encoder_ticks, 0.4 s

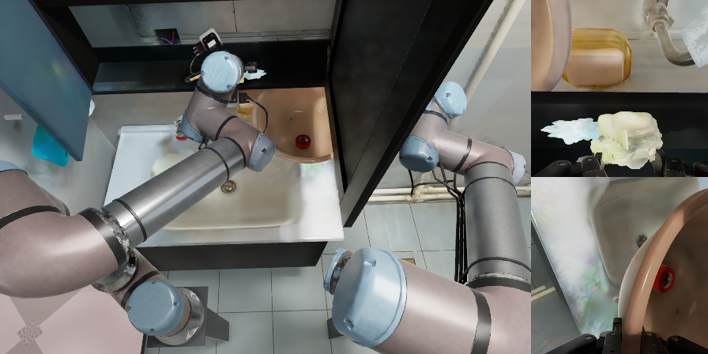R joints 64 -107 126 -114 -53 -2, 458 -203 249, 34 50 -80, 25 77 59, 16. L joints 49 -91 111 -151 -60 -29, 621 122 359, 77 1 -64, -1 100 0, 50. Camera -98 32 1008, 48 1 -88, -2 -100 -2
2777,825,3481,750,1443,2022,16,2606,1010,3306,334,1367,1719,50

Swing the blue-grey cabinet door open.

2777,825,3481,750,1443,2022,0,2597,1015,3299,340,1373,1711,10
